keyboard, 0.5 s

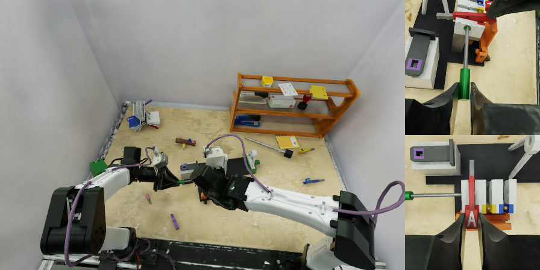R 40 684 320, -13 66 74, 99 1 16, 16. L -90 719 331, 96 27 11, 17 -22 -96, 14. Camera 819, 1 79 62, 100 -2 0

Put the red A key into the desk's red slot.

R> d4 f10 s4 i2 x16 L> x14
